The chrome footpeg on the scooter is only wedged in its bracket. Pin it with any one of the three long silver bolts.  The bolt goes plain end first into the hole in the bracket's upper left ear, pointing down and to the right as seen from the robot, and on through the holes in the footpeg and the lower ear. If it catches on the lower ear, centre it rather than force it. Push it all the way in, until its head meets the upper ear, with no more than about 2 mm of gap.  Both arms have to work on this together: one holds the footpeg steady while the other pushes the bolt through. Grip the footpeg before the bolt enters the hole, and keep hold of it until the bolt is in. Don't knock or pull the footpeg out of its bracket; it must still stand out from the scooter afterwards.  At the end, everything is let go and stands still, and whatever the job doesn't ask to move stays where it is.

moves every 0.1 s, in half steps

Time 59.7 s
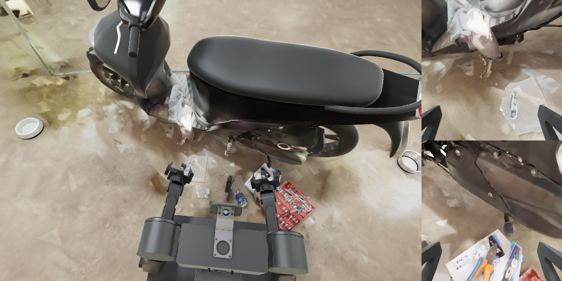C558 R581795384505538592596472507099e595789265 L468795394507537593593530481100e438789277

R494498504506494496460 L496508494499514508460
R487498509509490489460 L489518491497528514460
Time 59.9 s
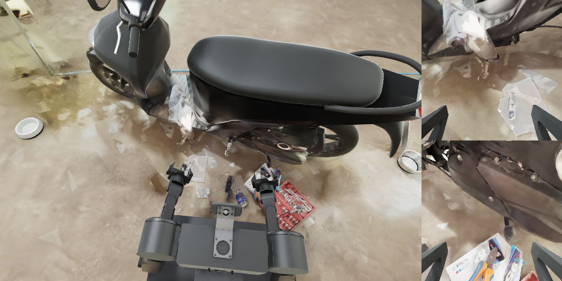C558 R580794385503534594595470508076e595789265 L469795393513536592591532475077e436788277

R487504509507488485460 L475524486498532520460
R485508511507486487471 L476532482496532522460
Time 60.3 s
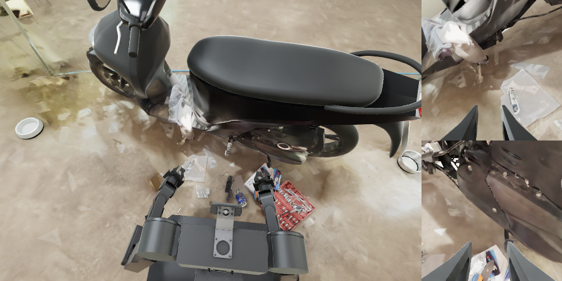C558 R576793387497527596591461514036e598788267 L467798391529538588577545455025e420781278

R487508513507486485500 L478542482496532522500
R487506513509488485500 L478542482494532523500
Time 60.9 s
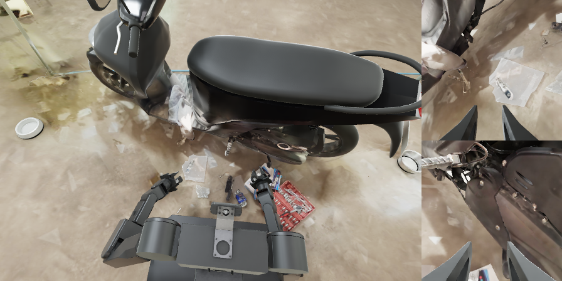C558 R571792391487516598582446520036e602787271 L465806385549547573545558432025e405769283

R487508513509488485500 L481532489500530522500
R487510513509488485500 L481532489502530524500
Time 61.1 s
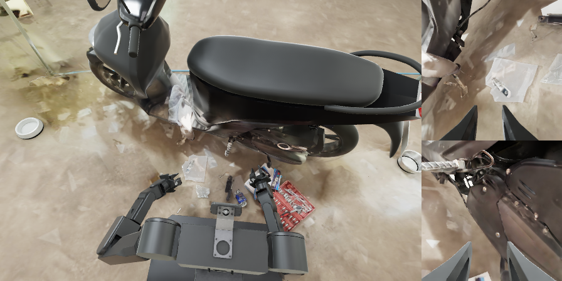C558 R569792392483513598578441522036e603786272 L464809383554549568532562429025e401766286

R487512513507488485500 L481536487502530524500
R489510513509488485500 L483534485502530524500
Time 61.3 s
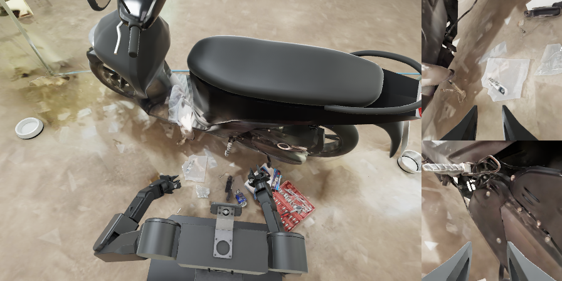C558 R567792394479510597574437523036e605786274 L464811381558553562519566427025e399763288

R489508513509490483500 L481534487502530524500
R489510513509490483500 L483532487502530522500
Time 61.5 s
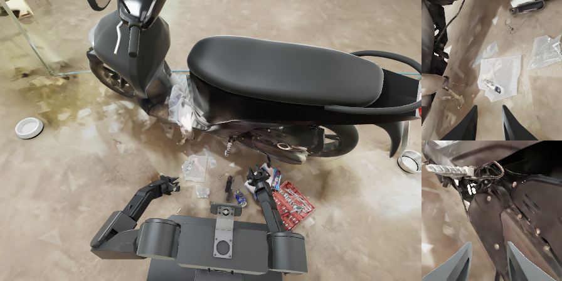C558 R566792395475508597569432523036e606785276 L463814379561556556505568427025e397760291

R485510513509488485500 L481534487502530524500
R489510513509490485500 L481534485504530524500
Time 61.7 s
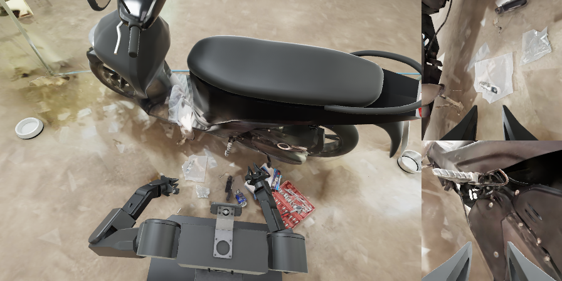C558 R564792396471505596565428523036e606785278 L463817377563560550491569428025e395757294

R489512513509490485500 L483534485504528524500
R487512513509490485500 L483534485506528524500
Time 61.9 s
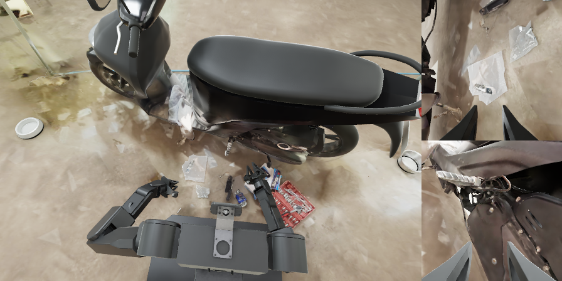C558 R562792397468502595561424522036e607784280 L462820375563564544478569431025e394756296

R489512513509490483500 L485532487506530522500
R489512513509490483500 L483534487506530524500
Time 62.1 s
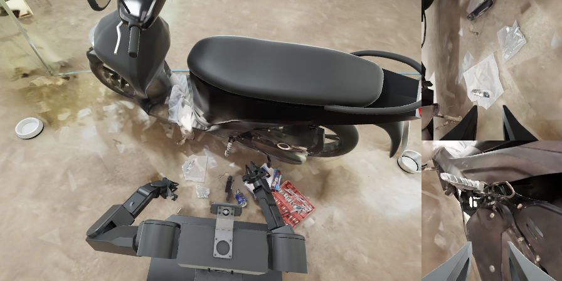C558 R561792398464500593555420521036e607784282 L462823373563567538465569437025e394754299

R489512513509490483500 L483534487508528523500
R487514513509490485500 L485532485508528521500
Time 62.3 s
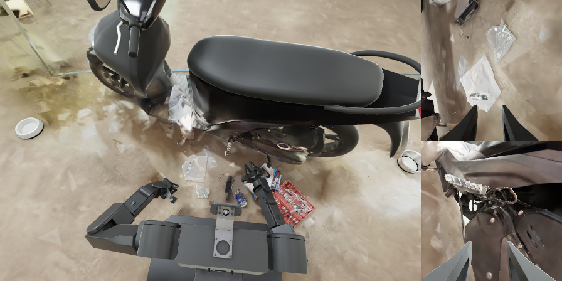C558 R559792399460498592550416520036e608783284 L462826372562571534453568444025e394753301

R487514513509490485500 L485534483508528521500
R489516513509490483500 L485534485508528523500
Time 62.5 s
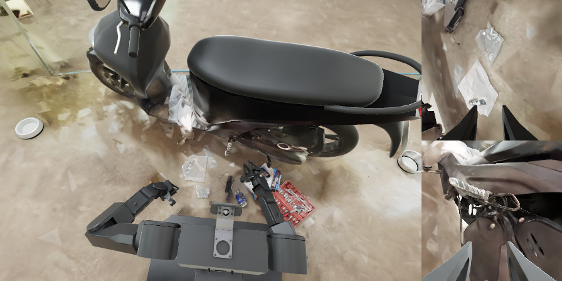C558 R557793400456496590545413518036e608783287 L462829370560574530443566452025e394752303

R489514513511490483500 L485534485508530523500
R489514513511492483500 L487534485510530521500
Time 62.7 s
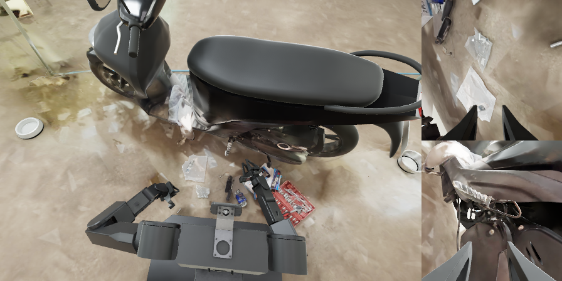C558 R555793402453494588539409515036e608782289 L462832368558577526433563462025e394752305

R489516513509492483500 L485536485510528521500
R485516513509490485500 L484536481510528521500
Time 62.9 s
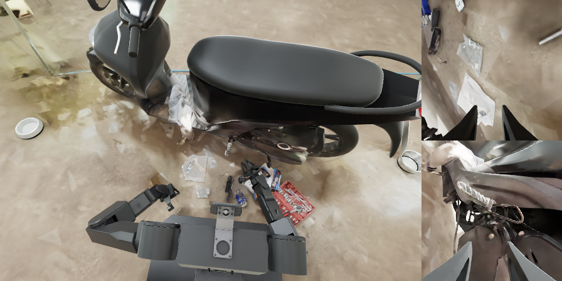C558 R554794403449494586534407513036e608782292 L462835366555580523425560472025e395752306

R485514513509490485500 L486536481510528521500
R485514515509492485500 L489536483510528521500
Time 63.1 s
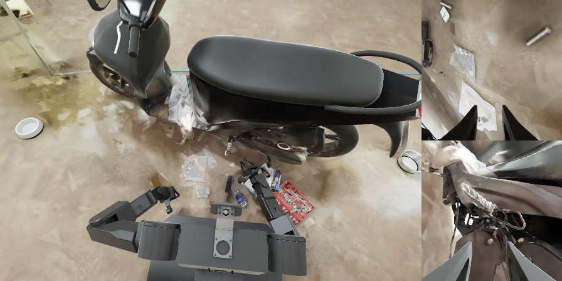C558 R552794404446493584528405510036e608781294 L461838363552583521418555483025e395752307

R483514511511492485500 L489536485512530521500
R483516513511492485500 L493536483512530519500
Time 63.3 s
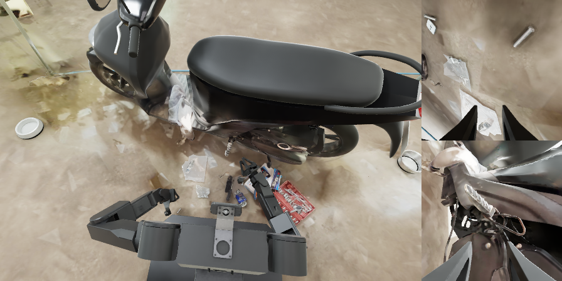C558 R552795405443492582522403506036e608781296 L460841362548586519413549496025e395752309

R479518514509492485500 L495536482512528519500
R475516514509492485500 L499538482512528519500
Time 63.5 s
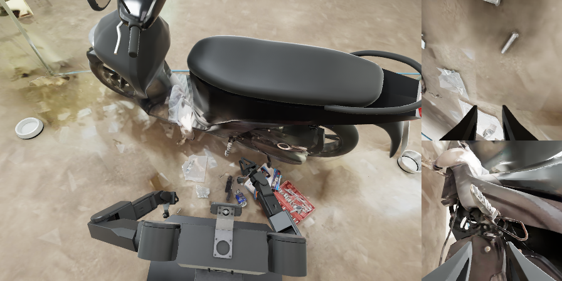C558 R550796406440493580516401503036e608780299 L460845359544588518410543507025e396752310

R471514512511490487500 L505538482513530517500
R473514512511490487500 L505538482513530517500
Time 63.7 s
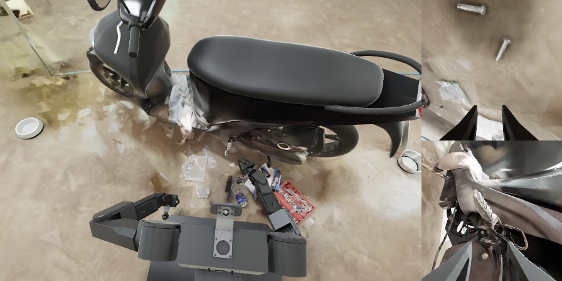C558 R548796407437492577511401499036e607779302 L461848357540590519409537520025e397753311

R473518514509492487500 L500538480511528517500
R475516512511492487500 L501538482513530517500
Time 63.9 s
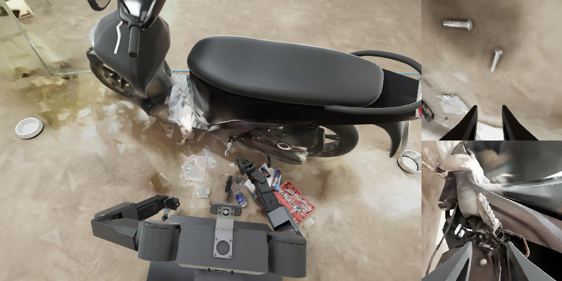C558 R546797408434492575506400494036e606779304 L461851355537591519410530532025e399754312

R475516512509494487500 L503536484513528517500
R477516510507496489500 L503532486511522513500
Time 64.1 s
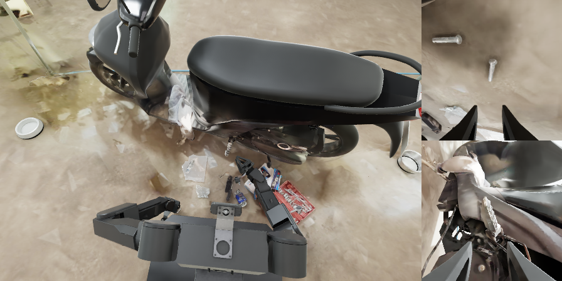C558 R545798409432492573501400491036e605778307 L462854353534592520412523542025e400755313

R481512508507496491500 L503526488509518509500
R484510505 L496516496505508508500
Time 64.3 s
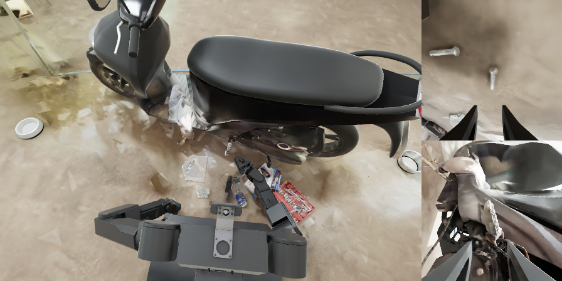C558 R544799410431492572499401488036e604778308 L462856352533592521414520547025e401756313

R486508505502496496500 L496514498502508506500
R484506503504496496500 L500514500506510506500
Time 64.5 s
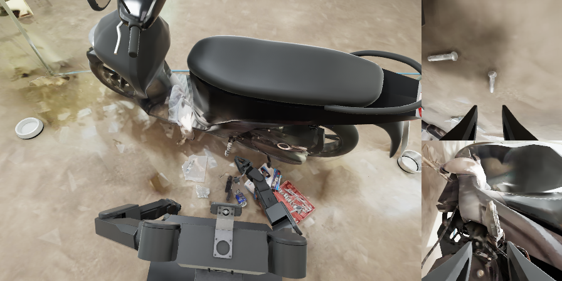C558 R543799410430493571497401487036e604778309 L462857351532592521415518550025e401757313

R482506505504496496500 L500518498507510507500
R482506505504496496500 L500518494505512508500e512498527
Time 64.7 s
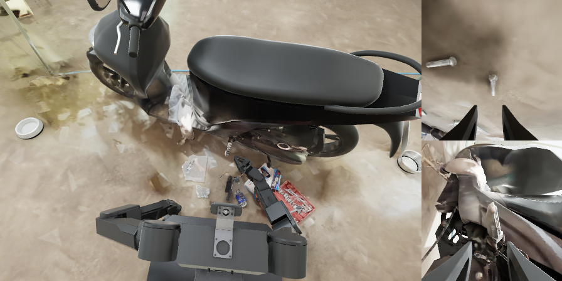C558 R543800410429493570495401485036e604777310 L463858350531592522417515554025e402757314

R482506503504496496500 L498518494505512508500e513494531
R486506503 L494512500505508508500
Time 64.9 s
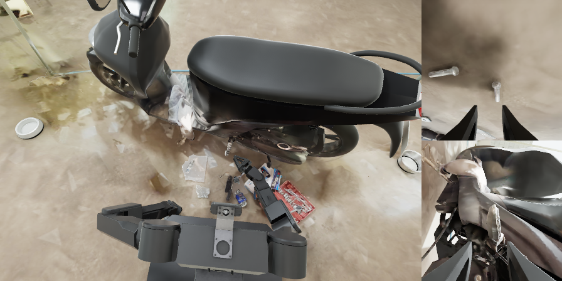C558 R542800411428493569494401484036e603777311 L463859350530593522419513557025e403756317

R488506501 L492510503
R488504501 L496506502
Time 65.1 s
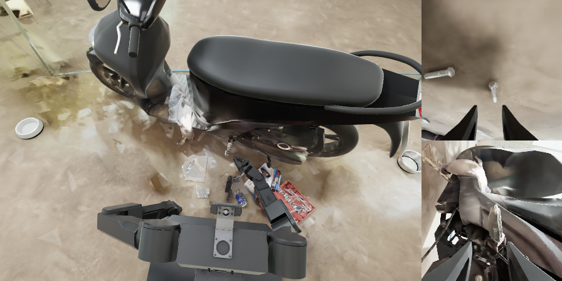C558 R542800411428493569494401484036e603777311 L463860350530593523419512558025e403756317

R488502501 L498506502
R488500501 L496504502
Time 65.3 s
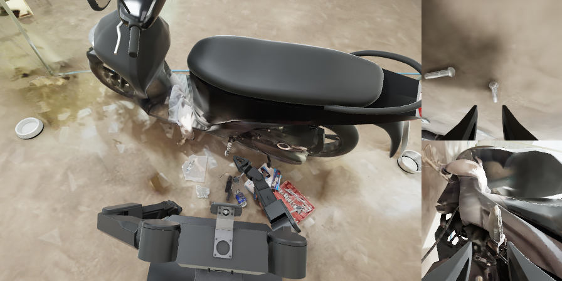C558 R542800411428493569494401484036e603777312 L463860350530593523419512558025e403757317

R490500499 L496504502
R496500498 L496504502
